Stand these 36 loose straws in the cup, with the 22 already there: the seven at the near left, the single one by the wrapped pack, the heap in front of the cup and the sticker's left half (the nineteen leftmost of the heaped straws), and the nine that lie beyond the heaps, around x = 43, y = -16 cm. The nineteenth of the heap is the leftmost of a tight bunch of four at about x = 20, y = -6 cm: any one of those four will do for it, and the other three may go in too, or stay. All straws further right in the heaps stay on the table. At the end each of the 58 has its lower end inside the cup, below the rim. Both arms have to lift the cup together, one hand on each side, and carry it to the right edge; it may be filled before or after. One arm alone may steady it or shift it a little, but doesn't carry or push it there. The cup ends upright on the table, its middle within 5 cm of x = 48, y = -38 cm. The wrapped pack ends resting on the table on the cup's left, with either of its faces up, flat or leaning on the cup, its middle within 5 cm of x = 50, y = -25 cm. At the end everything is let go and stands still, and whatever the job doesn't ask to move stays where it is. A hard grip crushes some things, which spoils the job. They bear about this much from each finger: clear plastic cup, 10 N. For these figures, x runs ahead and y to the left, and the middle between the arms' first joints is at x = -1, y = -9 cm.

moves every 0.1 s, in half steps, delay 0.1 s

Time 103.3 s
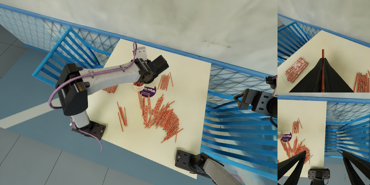C569 R602600276514588545596499472090 L493627345473547584596507527003

L498450481522500495500
L500452480520500494500
L500454480520500494500
L500454482520500494500
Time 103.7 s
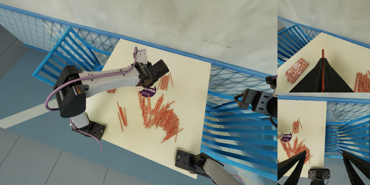C569 R602600276514588545596499472090 L494626342474542587596507526003

L497456487518500494500
L496454491514500491500
L497454495512498490500
L499454496512498490500
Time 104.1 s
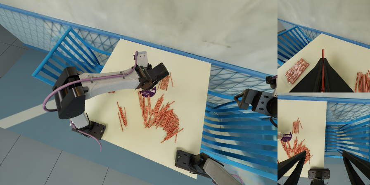C569 R602600276514588545596499472090 L493626341474540588596507526003

L499456496512500492500
L499458496512500492500
L499458496510500492500
L499458494510500492500
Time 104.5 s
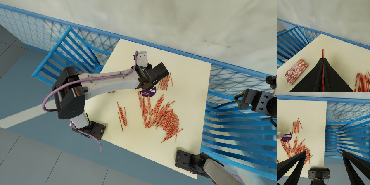C569 R602600276514588545596499472090 L493626341474539588596506526003

L497458493510500492500
L497458493510500494500
L497458493510500494500
L497458493510500494500
L497458493510500494500
L497458493510500492500
L497464495508500493500
L498478498505500497500
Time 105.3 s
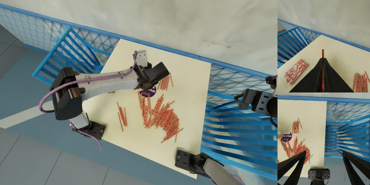C569 R602600276514588545596499472090 L493622340475537589597503526003

L500492500
L500494500
L500496500
L500494500
L500496500
L500494500
L500494500
L500494500
L500494500
L503522495506500501500
L504548491510500502500
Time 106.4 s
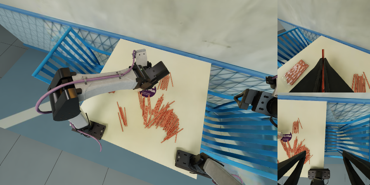C569 R602600276514588545596499472090 L493621340475537590596503526003

L505574485512500503500
L509578486512500501500
L511562494511498498500
L513556497509498498500
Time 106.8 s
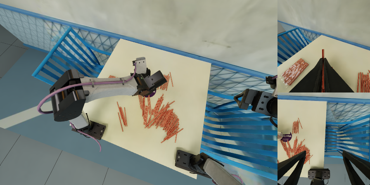C569 R602600276514588545596499472090 L493630337475532591597505525003

L511548496509498496500
L508548493509498498500
L508548493506498499500
L507540497
